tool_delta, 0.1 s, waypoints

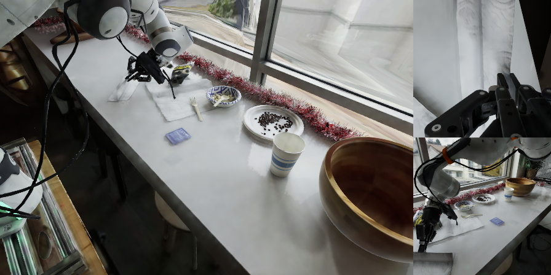R -343 484 937, -81 58 3, -58 -81 3, 9. Camera 536, 1 67 75, 100 -2 0

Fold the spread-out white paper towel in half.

R496478492510499499491
